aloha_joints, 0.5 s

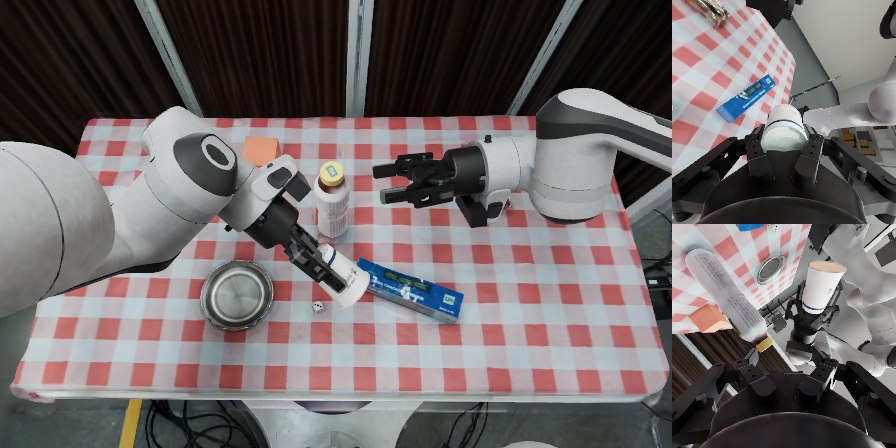R joints -78 56 72 -127 34 118 45, 491 -103 238, -12 99 -8, -82 -5 57, 85. L joints 1 7 -17 -136 -54 109 35, 360 -29 185, -43 -70 -57, -67 -18 72, 59. Camera 136 -34 858, 42 0 -91, 0 -100 0
[0.026, 0.119, -0.289, -2.377, -0.945, 1.906, 0.606, 0.70, -1.358, 0.981, 1.255, -2.215, 0.586, 2.060, 0.788, 0.99]

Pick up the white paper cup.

[0.218, 0.352, -0.191, -2.181, -1.168, 1.469, 0.634, 0.69, -1.673, 0.945, 1.466, -2.648, 1.048, 2.376, 0.836, 0.99]
